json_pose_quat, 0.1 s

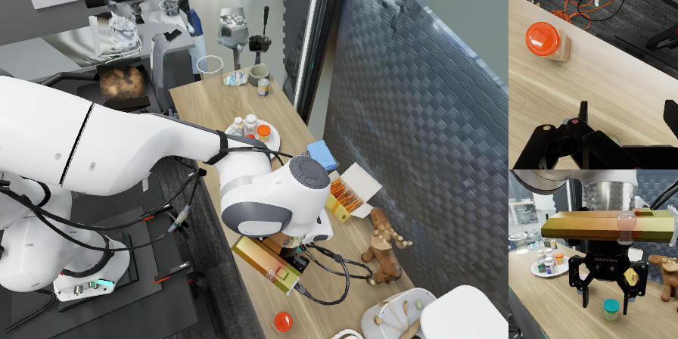R 453 -233 165, -19 -13 -97, -50 87 -2, 76. Camera 355 -364 873, 19 48 -85, 93 -37 0
{"arm": {"position": [0.453, -0.233, 0.165], "rotation": [0.111, 0.255, -0.960, 0.039], "gripper": 0.076}}

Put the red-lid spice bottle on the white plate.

{"arm": {"position": [0.449, -0.281, 0.161], "rotation": [0.123, 0.267, -0.955, 0.035]}}
